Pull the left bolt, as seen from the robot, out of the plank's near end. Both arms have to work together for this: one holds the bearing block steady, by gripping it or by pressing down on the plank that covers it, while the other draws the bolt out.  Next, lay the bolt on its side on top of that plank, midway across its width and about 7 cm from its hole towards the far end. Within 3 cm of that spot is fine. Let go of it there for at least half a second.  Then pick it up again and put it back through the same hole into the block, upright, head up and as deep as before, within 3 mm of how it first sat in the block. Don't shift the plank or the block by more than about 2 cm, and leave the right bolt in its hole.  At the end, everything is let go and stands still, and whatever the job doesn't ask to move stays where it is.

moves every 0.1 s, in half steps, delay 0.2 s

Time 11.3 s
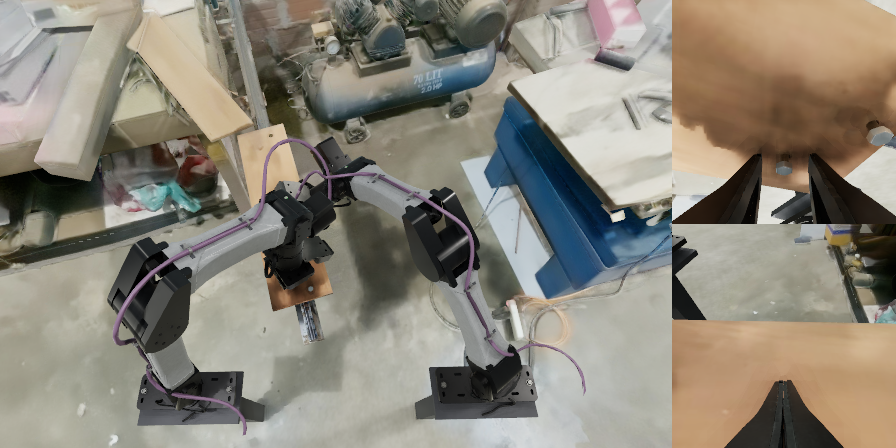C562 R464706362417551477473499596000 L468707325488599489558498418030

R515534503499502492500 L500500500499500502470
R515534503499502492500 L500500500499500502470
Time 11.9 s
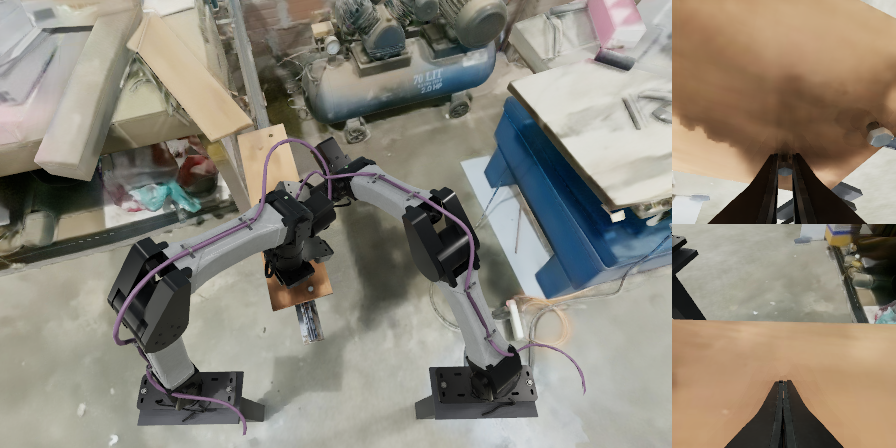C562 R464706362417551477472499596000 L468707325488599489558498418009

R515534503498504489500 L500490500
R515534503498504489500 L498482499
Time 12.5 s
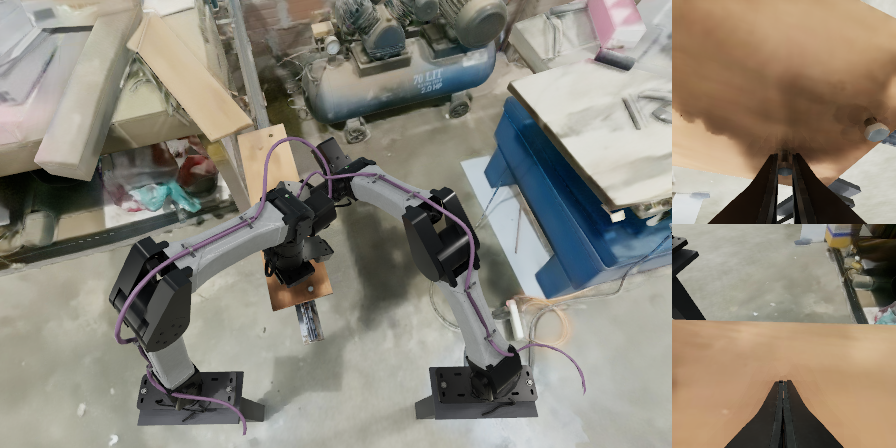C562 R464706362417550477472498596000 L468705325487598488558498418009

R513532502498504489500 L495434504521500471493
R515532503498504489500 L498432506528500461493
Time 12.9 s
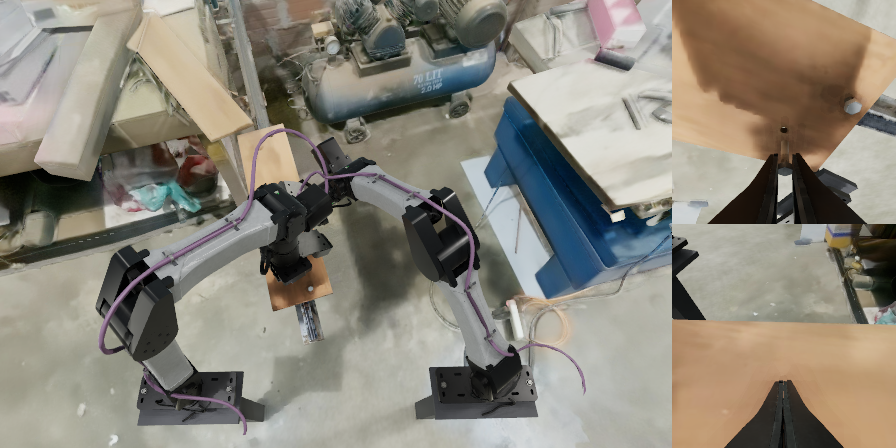C562 R464706362417550477472498596000 L467698325494600493558498419009

R513532502498504489500 L510472531535504451493
R513532502498504489500 L515472538537504448493
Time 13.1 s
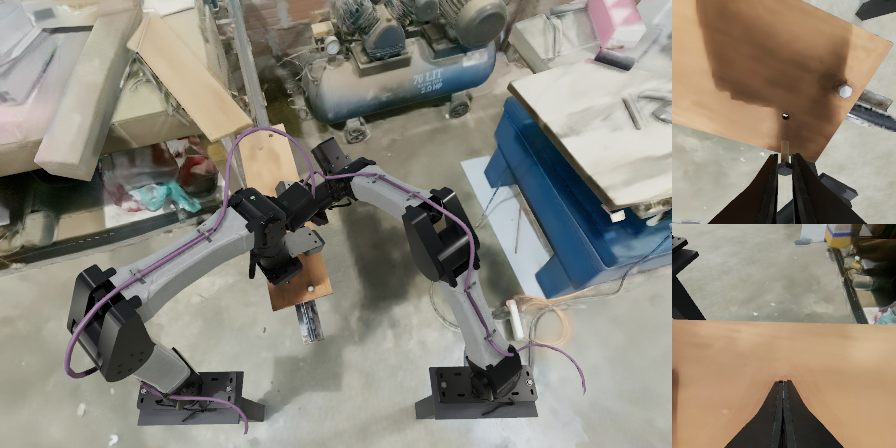C562 R464706362417550477472498596000 L466695325503600500559498419009

R515532503498504489500 L519472543539504444493
R513532502498504489500 L522470545542504444493
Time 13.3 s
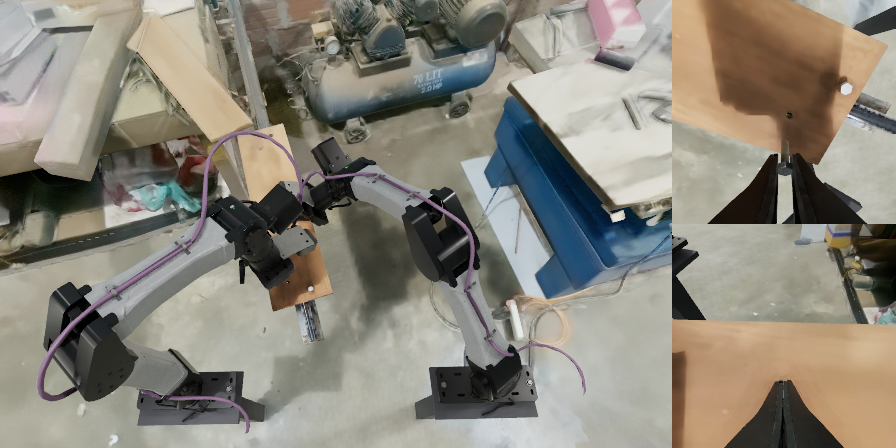C562 R464706362417550477472498596000 L464694325513599505559497419009

R512530501497504490500 L524470549545506444493
R512530501497504490500 L527468551546506442493
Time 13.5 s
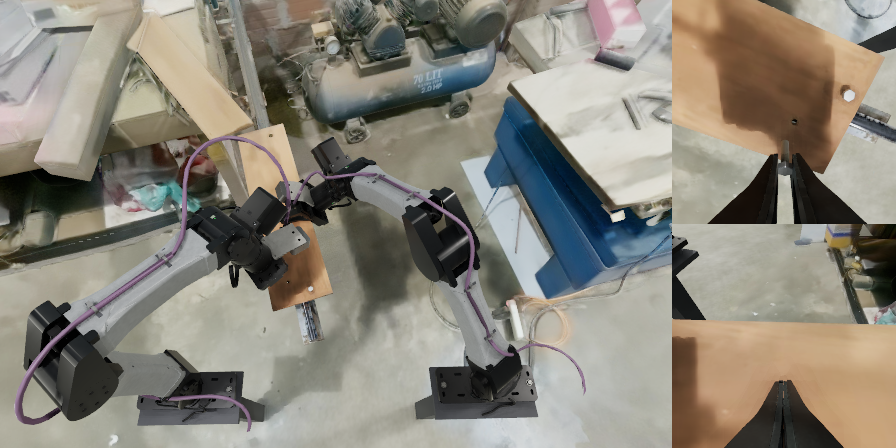C562 R464706362417550477472498596000 L464694326523596512560496420009

R513530502497504490500 L528468554548506443493
R513530502497504490500 L528464554549506441493
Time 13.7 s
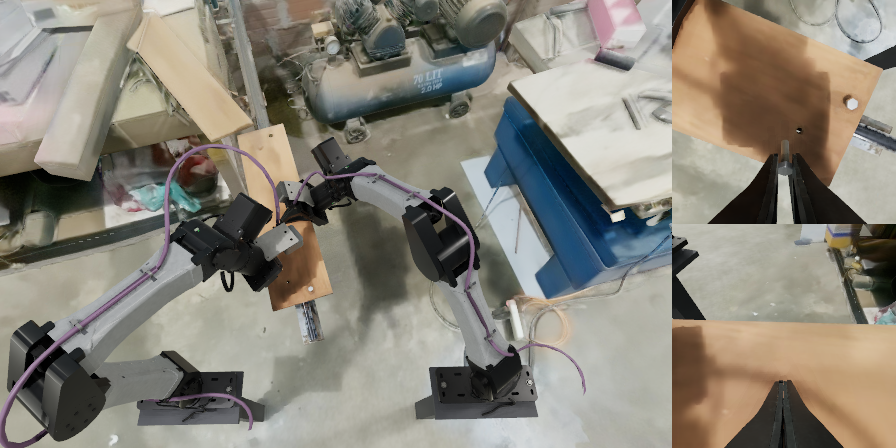C562 R464706362417550477472498596000 L463695328534592519560495420009

R512528501497504490500 L530462555550508443493
R512526501499502492500 L528460554553508442493
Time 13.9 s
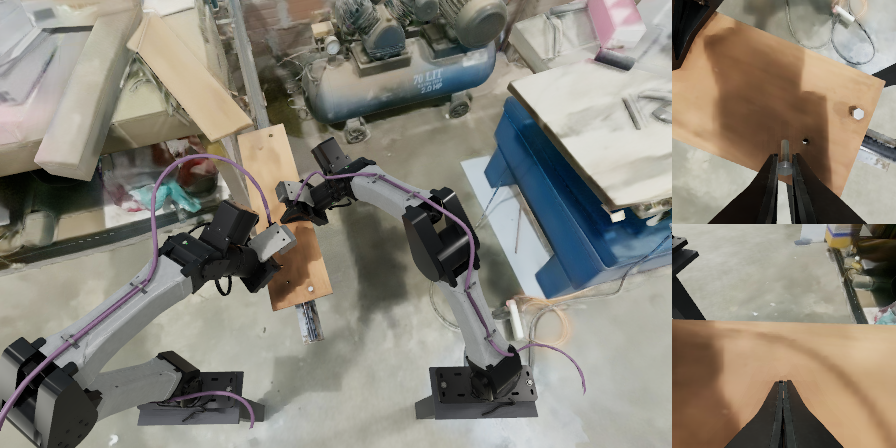C562 R464706362417550477472498596000 L463696330546585527560493420009

R510524500499502492500 L528458554553508442493
R509522501497502493500 L529458552556506442493
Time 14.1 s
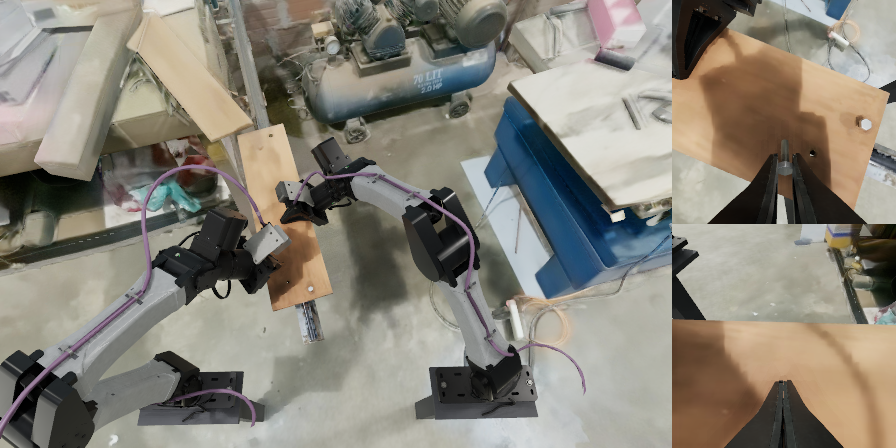C562 R464706362417550477472498596000 L463698332555577533560492420009

R509520501497502493500 L527456551555506446493
R507518500497502493500 L527456548553506449493
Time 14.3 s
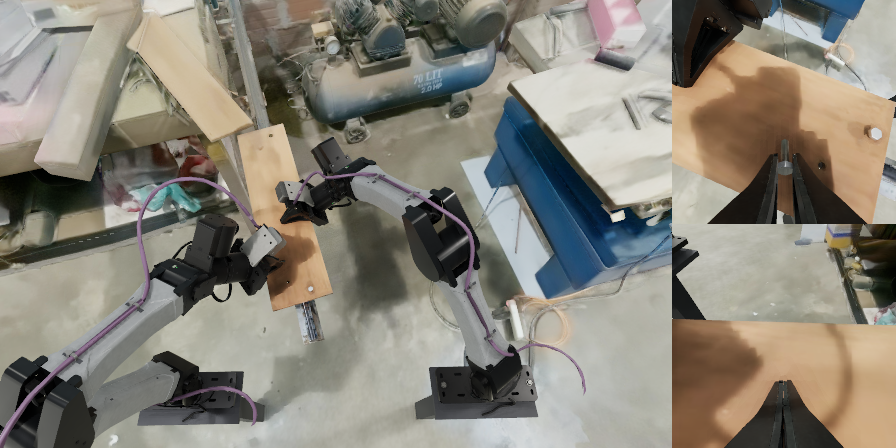C562 R464706362417550477472498596000 L464700334560570537560491420009

R507516500497502493500 L524454549550506457493
R506514502499502494500 L522460545547504462493
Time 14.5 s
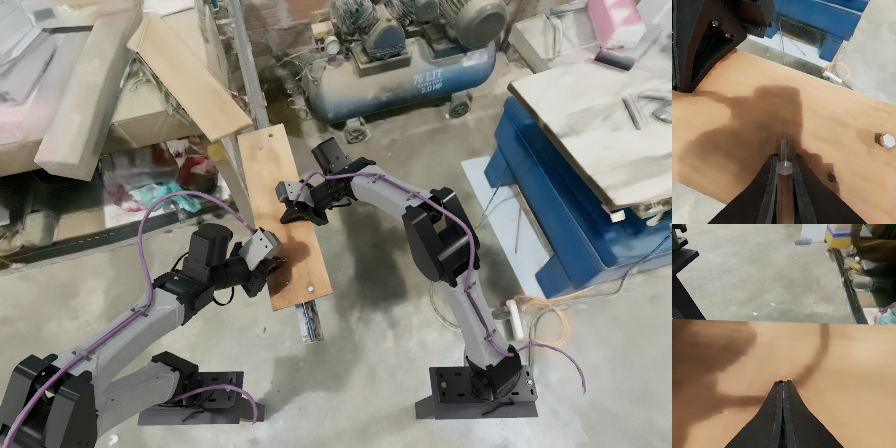C562 R464706362417550477472498596000 L464703335567561542559490420009

R504512501 L518462537541504470493
R504510501 L514464532537504475492
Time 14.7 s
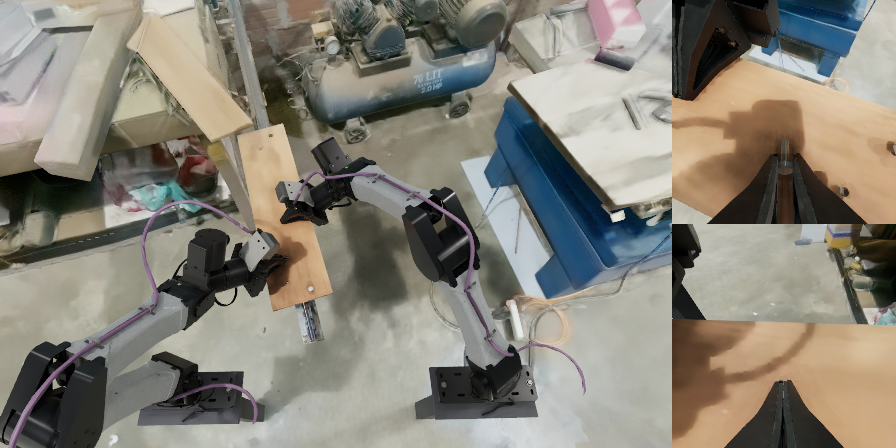C562 R464706362417550477472498596000 L465705337571554545558490419009

R504510501 L512456528533502481493
R503508500 L509464521528502485492
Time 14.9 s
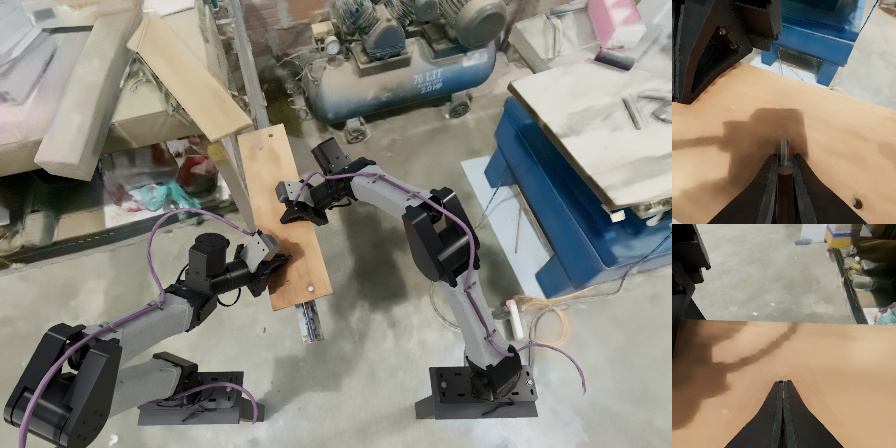C562 R464706362417550477472498596000 L466706339574548547557491419009

R503506500498502496500 L506472516522502489492
R503506500 L505476513520502489492
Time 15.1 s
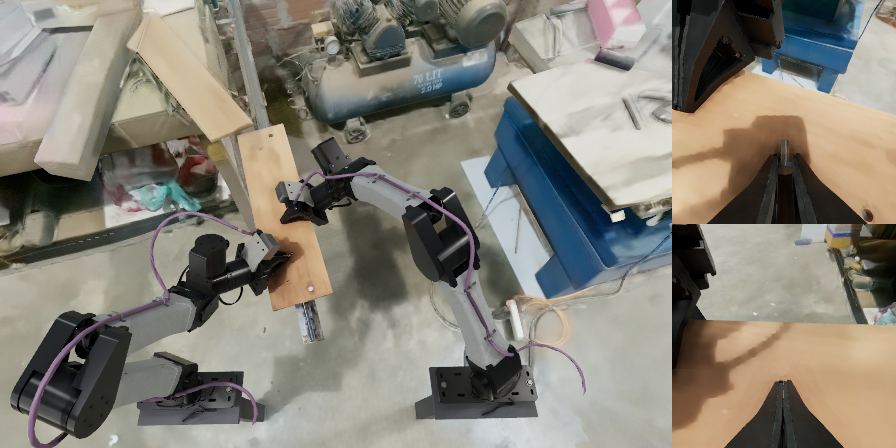C562 R464706362417550477472498596000 L467706340576544548557492418009

R503506500 L505480511519502491492
R503508500 L501486508517502493492
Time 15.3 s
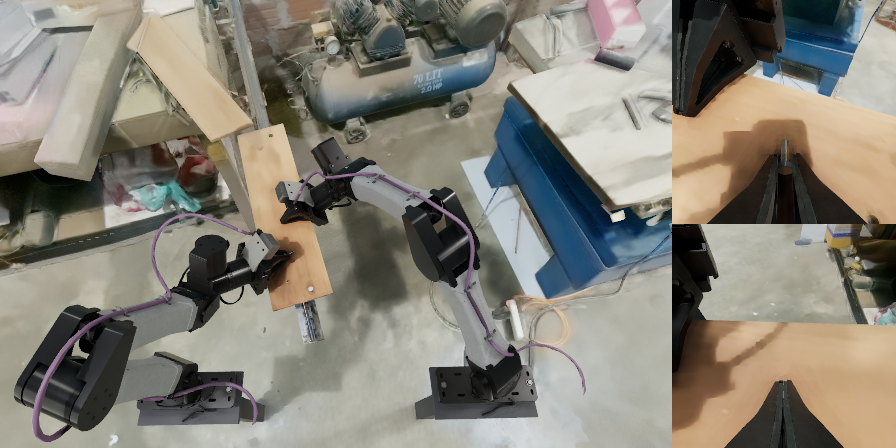C562 R464706362417550477472498596000 L467706341576542549557493418009

R504508501 L503490507513500495492
R504508501 L501492506511500495492
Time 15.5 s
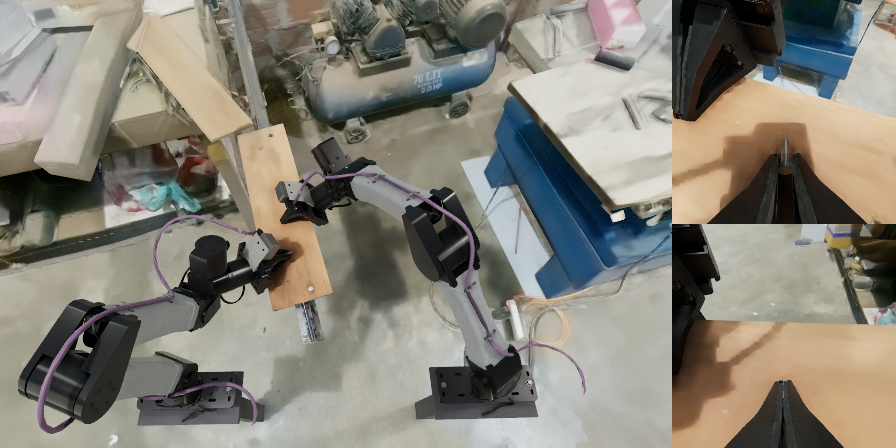C562 R464706362417550477472498596000 L468706342577540550556494417009

R504508501 L498494503510500497492
R504508501 L499496502508500499492
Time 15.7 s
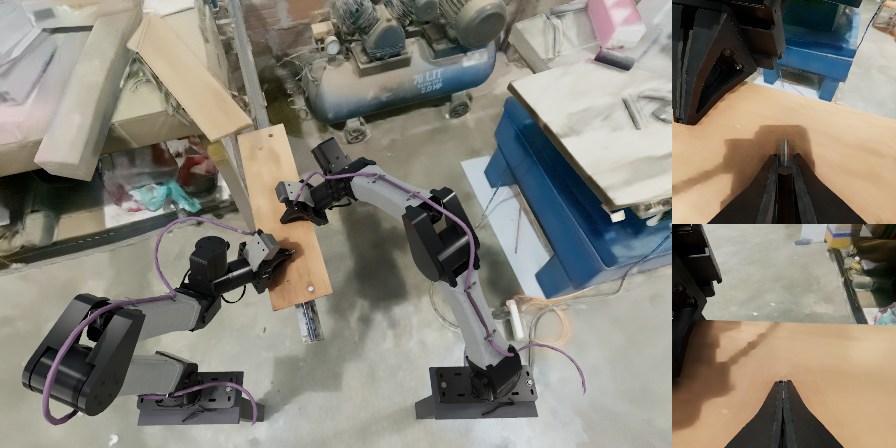C562 R464706362417550477472498596000 L468706342578539550556495417009

R504508501 L497496500507500497525
R503506500 L497496500506500499525
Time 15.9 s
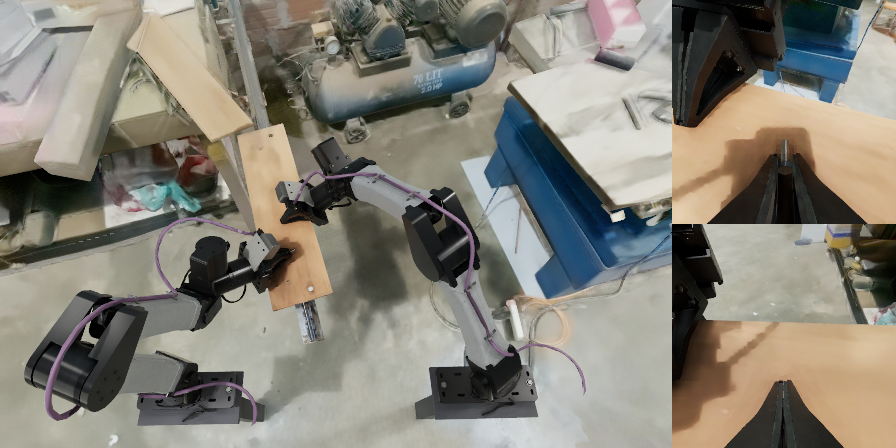C562 R464706362417550477472498596000 L468706342578538550556495417009

R503506500 L496496499506498499519
R502506501 L493496503506496499500
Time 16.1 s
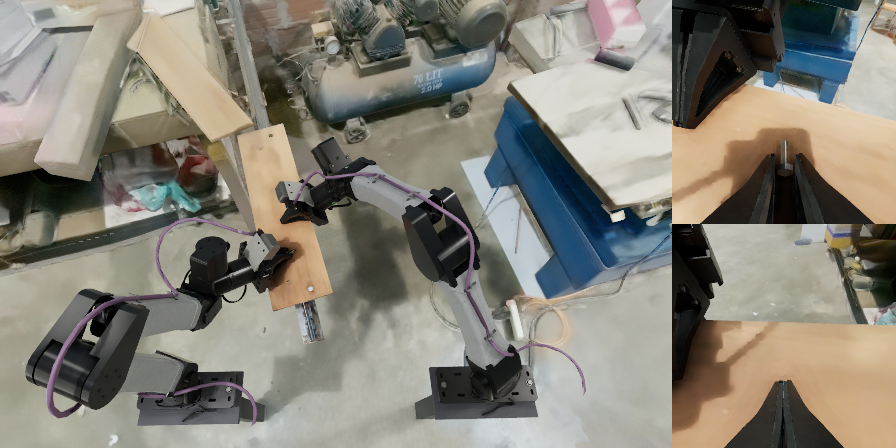C562 R464706362417550477472498596000 L469706342579537549555495416022

R502506501 L493496503506496499500
R502506501 L493496503504496501500
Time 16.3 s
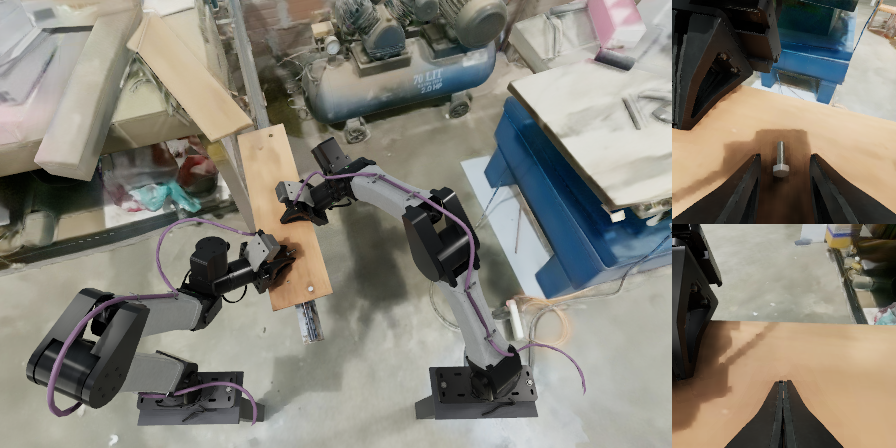C562 R464706362417550477472498596000 L469706342579537549554495416032

R502506501 L493496503504496501500
R502506501 L493498503504496501500
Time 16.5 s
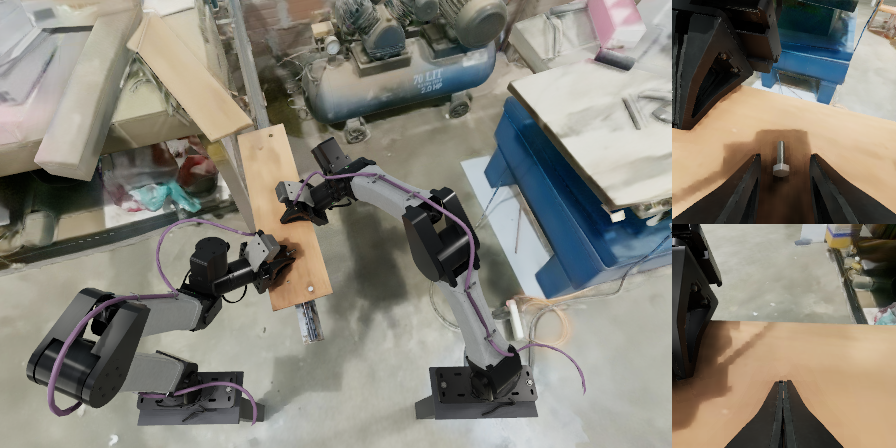C562 R464706362417550477472498596000 L469706342579537549554495416032

R502506501 L493496503504496501500
R502506501 L493496503504496501500
R502506501 L493496503504496501500
R502504501 L493496503504496501500
R502506501 L493496503504496501500
R502506501 L493496503
R502506501 L493496503
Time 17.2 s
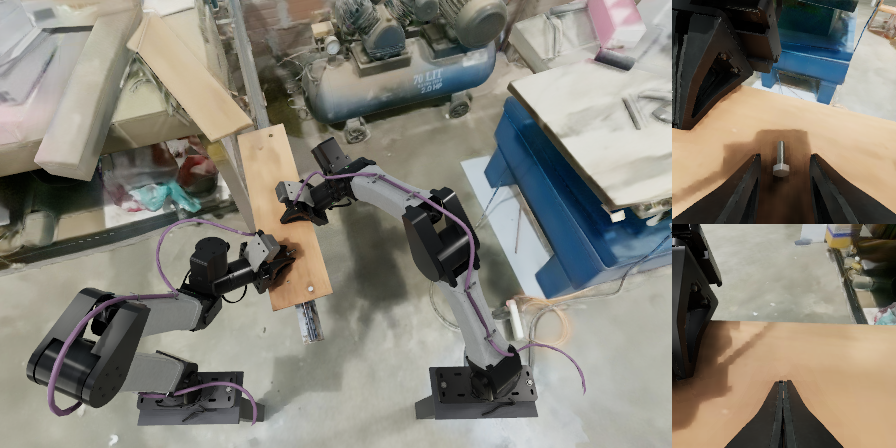C562 R464706362417550477472498596000 L469706342579537549554495416032

R502504501 L496496502
R502506501 L496496502
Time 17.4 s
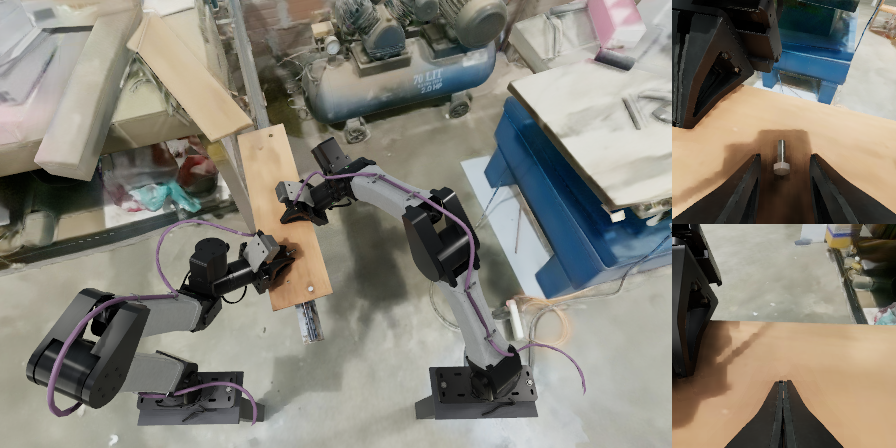C562 R464706362417550477472498596000 L469706342579537550555496416032

R502504501 L496496502
R502506501 L498496503
R502506501 L498496503
R502506501 L498496503
R502504501 L498496503
R502504501 L498496503
R502506501 L498496503
R502506501 L498496503
R502506501 L498496503
R502504501 L498496503
R502504501 L499496502
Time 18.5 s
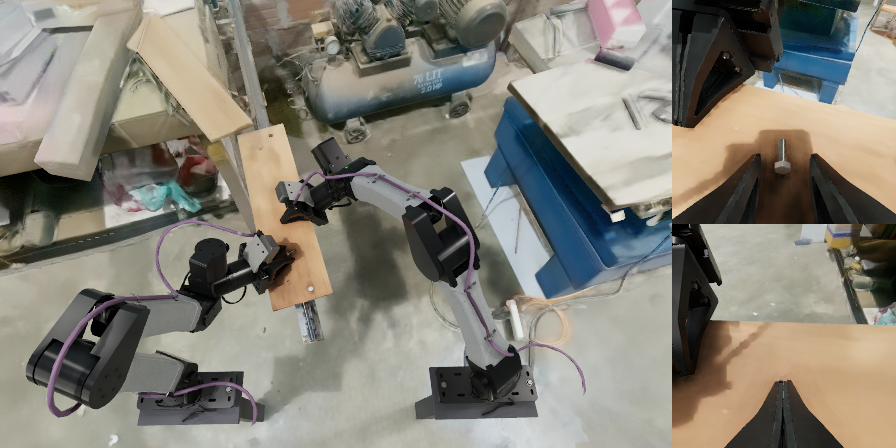C562 R464706362417550477472498596000 L468706342578536550555496417032

R502506501
R502504501
